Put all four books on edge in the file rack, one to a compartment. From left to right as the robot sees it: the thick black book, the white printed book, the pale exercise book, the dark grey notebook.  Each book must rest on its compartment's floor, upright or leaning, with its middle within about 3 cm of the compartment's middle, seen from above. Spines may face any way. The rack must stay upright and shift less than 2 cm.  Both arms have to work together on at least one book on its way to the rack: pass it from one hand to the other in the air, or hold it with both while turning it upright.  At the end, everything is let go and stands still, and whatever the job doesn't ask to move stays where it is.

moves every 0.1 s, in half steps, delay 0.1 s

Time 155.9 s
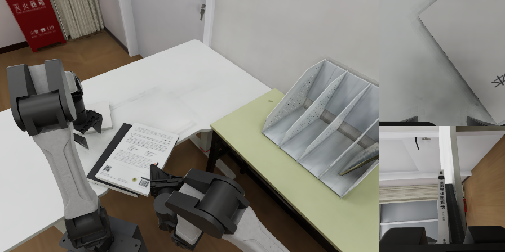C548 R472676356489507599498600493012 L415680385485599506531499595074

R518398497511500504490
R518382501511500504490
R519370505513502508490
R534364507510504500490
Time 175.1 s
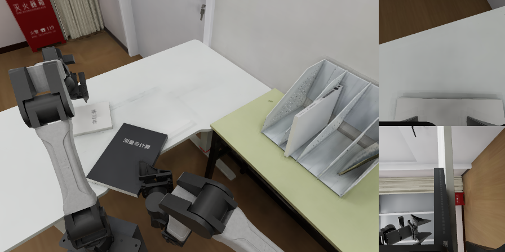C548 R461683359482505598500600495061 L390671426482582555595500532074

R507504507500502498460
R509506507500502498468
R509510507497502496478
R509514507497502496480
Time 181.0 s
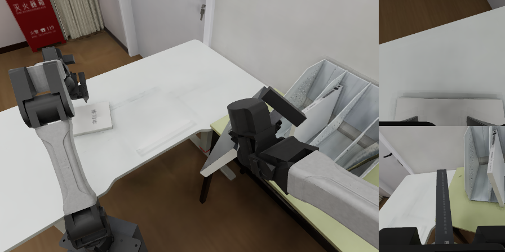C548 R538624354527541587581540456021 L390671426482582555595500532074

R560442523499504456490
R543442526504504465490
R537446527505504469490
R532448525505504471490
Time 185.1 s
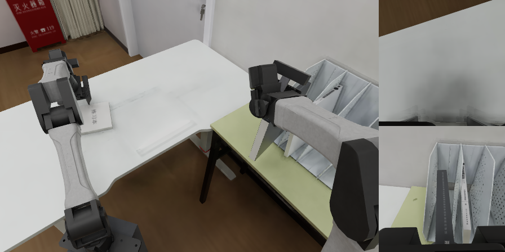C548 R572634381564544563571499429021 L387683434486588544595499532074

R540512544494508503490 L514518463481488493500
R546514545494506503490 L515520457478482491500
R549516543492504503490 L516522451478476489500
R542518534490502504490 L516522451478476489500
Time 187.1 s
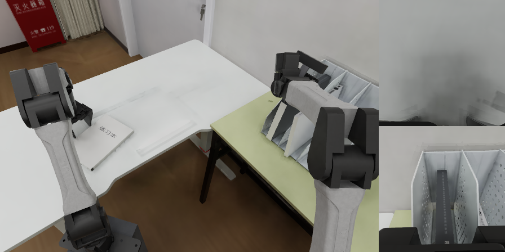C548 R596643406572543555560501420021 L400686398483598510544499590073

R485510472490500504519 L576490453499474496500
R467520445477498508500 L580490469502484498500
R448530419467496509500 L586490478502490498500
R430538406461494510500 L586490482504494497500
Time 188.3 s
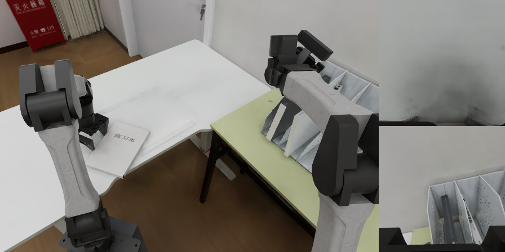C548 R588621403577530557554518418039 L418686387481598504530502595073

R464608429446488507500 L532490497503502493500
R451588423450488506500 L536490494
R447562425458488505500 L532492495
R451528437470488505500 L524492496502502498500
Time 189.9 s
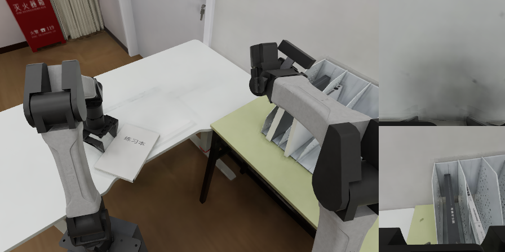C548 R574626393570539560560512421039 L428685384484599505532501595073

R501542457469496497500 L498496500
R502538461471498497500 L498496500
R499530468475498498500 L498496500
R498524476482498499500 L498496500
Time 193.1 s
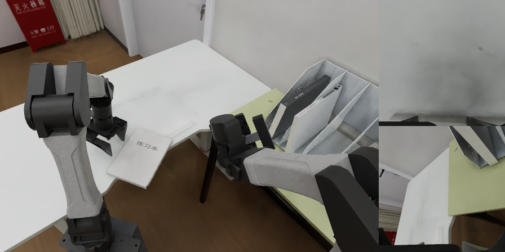C548 R525649371522543588543577452057 L436679378485599501535505594073

R429492499536496545500 L457468535511496502500
R421514488539494551500 L466474530509498503500
R416528481537494551500 L474482525509498503500
R442512491529498540500 L484492515
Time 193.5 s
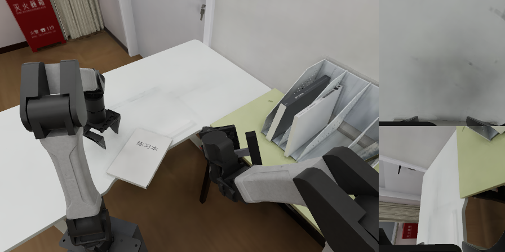C548 R514652367510534594529589465057 L432675382484599504533502594073

R453502495528500538500 L489496510
R455500497528502538500 L490494512
R452526490526502536500 L490494512
R466530487516502526500 L490494512
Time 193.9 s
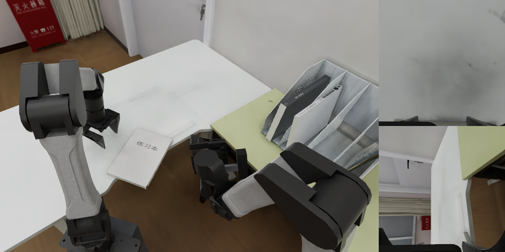C548 R504657364502526597516595474057 L431675382484599504534502594073

R470532489514504522500 L492496511
R468524493516504522500 L493498509
R458538491516504522500 L497500507
R464532492513504516500
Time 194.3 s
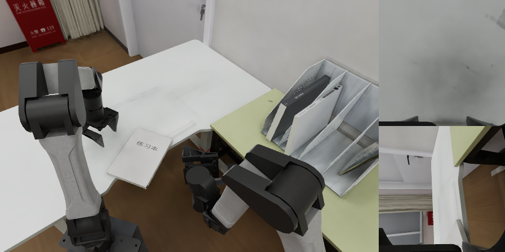C548 R498666360497523597510597478057 L430674383484599505534501594073

R463528496513504516500
R462522500513504520500
R457532497513504518500
R466534493508502515500
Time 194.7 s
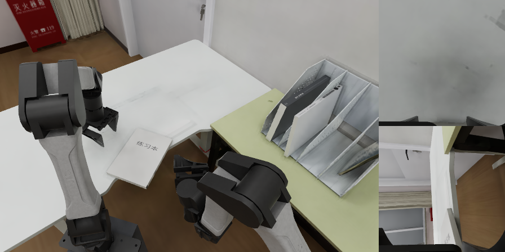C548 R491673358494520598506598480057 L430674383484599505534500594073

R477530494508504511500
R482520501508504509500
R484520503508504509500
R486522500505504507500
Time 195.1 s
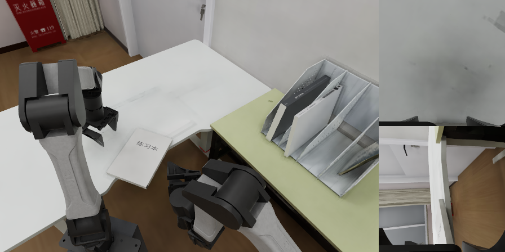C548 R485679355491519598504598482057 L430674384484598506534500594073

R490522500503504506500
R492518501503504506500
R494518501503504506500
R494520501503504504500
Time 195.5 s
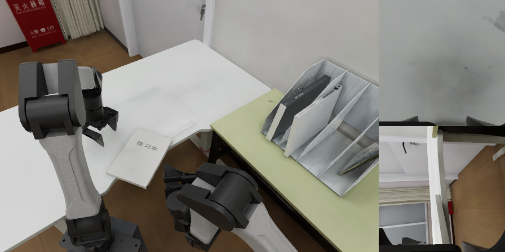C548 R483681355490518598504598482057 L430674384484598506534500594073

R496522499
R496520501503504504500
R500514502503504504500
R503510504503506504500
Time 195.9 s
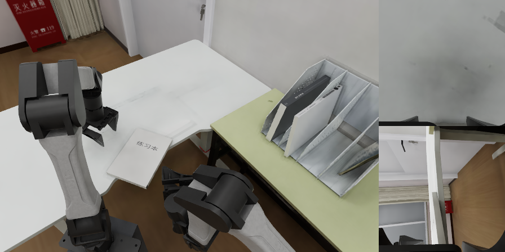C548 R481683354489519598504598482057 L430674384484598506534500594073

R505508505503506504500
R505508505503506504500
R505508505503506504500
R503508506503506504500
R505506503503504504500
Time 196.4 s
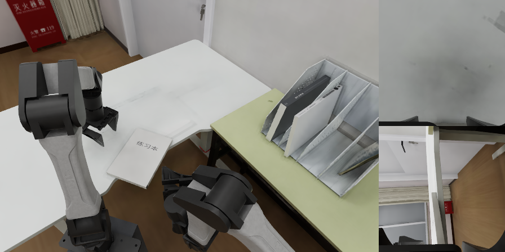C548 R481684354490518598504598482057 L430674384484598506534500594073

R504504501
hold
hold
hold
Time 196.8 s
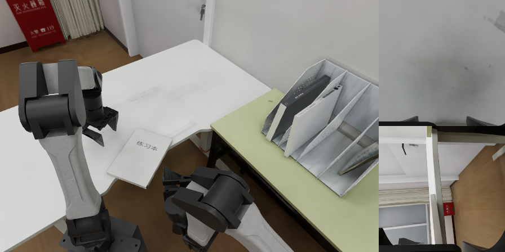C548 R482685354492517598502599483057 L430674384484598506534500594073

hold
hold
hold
R483502509503500495500
R468502517507500493500
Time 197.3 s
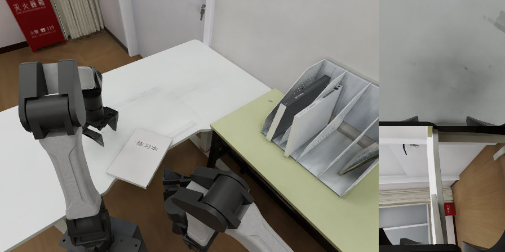C548 R482684355492517598501599483057 L430674384484598506534500594073

R453502526511500494500
R450504528511500492500
R456506529511500492500
R462504528511500492500
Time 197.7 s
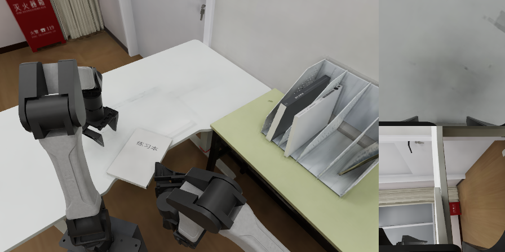C548 R474684359491510599499599490057 L430674384484598506534500594073

R470504527509500494500
R474502525508500497500
R486502516505502495460
R495502509503502493460
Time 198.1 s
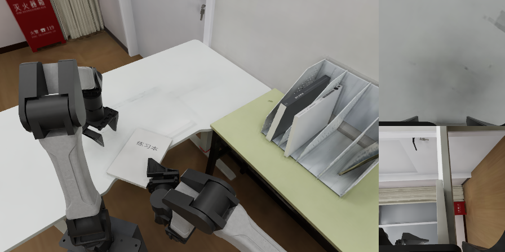C548 R468684364491505599498600495051 L430674384484598506534500594073

R503504504501502494460
R505506503499500494478
R504510501497500492488
R504510501497500492488
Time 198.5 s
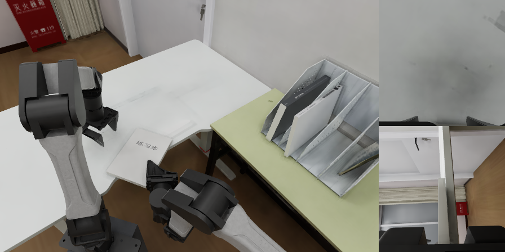C548 R467683364491503600498600496013 L430674384484599506534500594073

R504510501497500492488
R502506502499500494490
R500502500
R506476497502498498490
R512450496504498501490
R515416495507498505490
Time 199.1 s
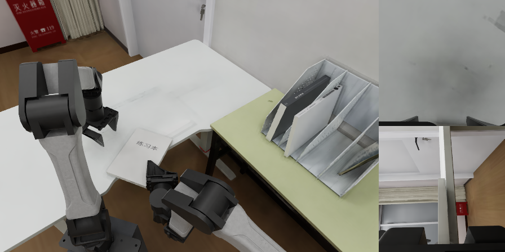C548 R468683364491503600498600496013 L430674384484598506534500594073

R516384499509500509490
R515364504512500512490
R514346510515500518490
R506356513516500524490
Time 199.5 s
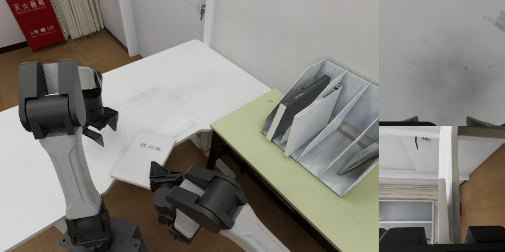C548 R472679361491507599508599493013 L430674384484598506534500594073

R520354509513502518490
R537358502509502507490
R560370492503504495490
R570376495501506494490
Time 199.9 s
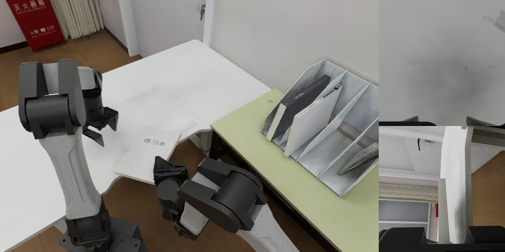C548 R478670360493511599515598491013 L430674384484598506534500594073

R570390495501506496490
R569406491499506494490
R571420487498504490490
R568426485496504488490
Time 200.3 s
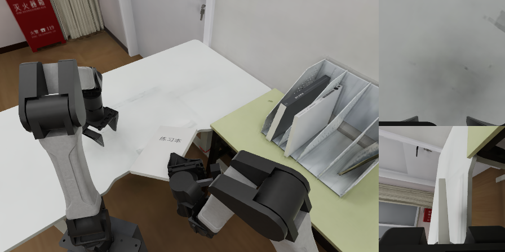C548 R491662357498518598528594483013 L430674384484598506534500594073

R571422487498504488490
R571420489498504488490
R567420489498504488490
R569424487498506486490
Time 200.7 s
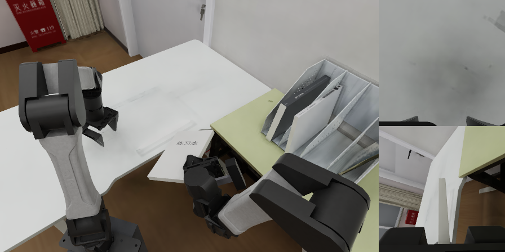C548 R504658353504526596543587475013 L430674384484598506534500594073

R570428485495506483490
R568434483495504483490
R574438484495506481490
R578442483494506477490
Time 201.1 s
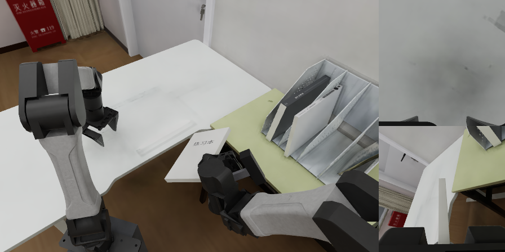C548 R516652350511531594554578468013 L430674384484599506534500594073

R570448485495504479490
R572450482494504477490
R576450482494504477490
R566452483495504481490
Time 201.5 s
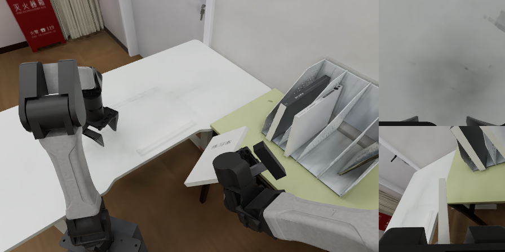C548 R528648347518536591566565461013 L430674384484599506534500594073

R568450485497504480490
R571450487497504478490
R560448492499504484490
R564444494501504482490
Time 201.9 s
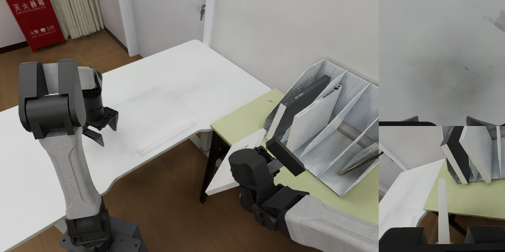C548 R539646343525540588573551455013 L430674384484599506534500594073

R566442493501502480490
R554442497506502485490
R561438498505502481490
R564442498504502477490
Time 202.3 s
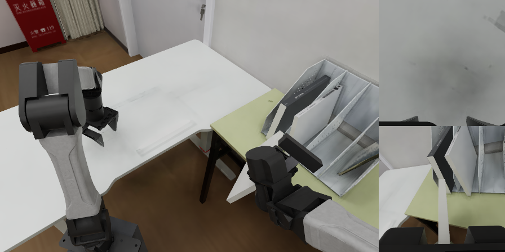C548 R552644339534543584579535450013 L430674384484599506534500594073

R557444501505502481490
R563444500504502477490
R566444497504500475490
R557446501507500479490
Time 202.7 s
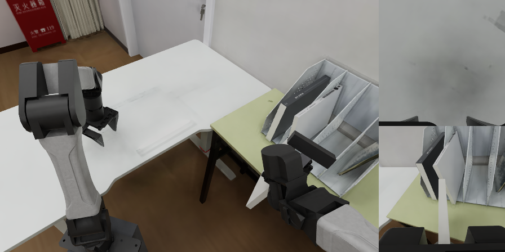C548 R563643336541543580583520447013 L430674384484599506534500594073

R557446501507502479490
R551454502507502481490
R553458500507504483490
R545458501510504486490
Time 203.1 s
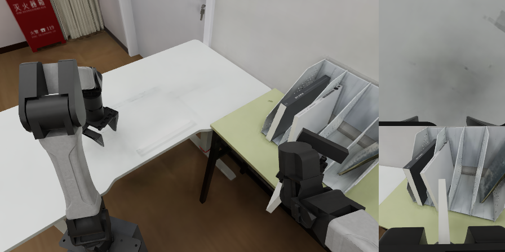C548 R573640335548542577583506445013 L430674384484599506534500594073

R535462502513504490490
R529466503513504494490
R525468504514504498490
R521466507516504499490
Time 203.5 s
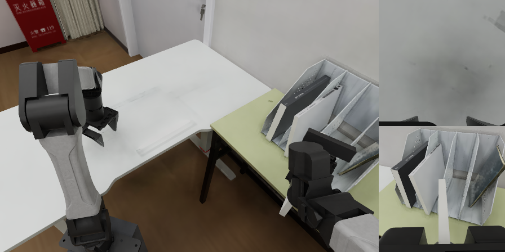C548 R578640333552541575582499443013 L430674384484599506534500594073

R519464507518504499490
R517466507518504499490
R519466507518506501490
R516464510520506501490
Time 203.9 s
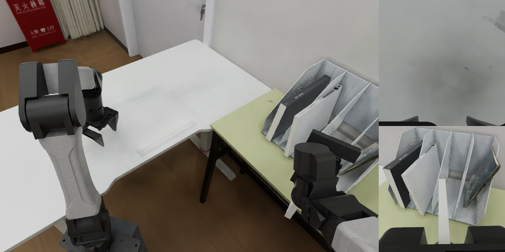C548 R582640332554541573581496442013 L430674384484599506534500594073

R510462511520504501490
R504462514521502503490
R504462514521502503490
R502460514521502503490
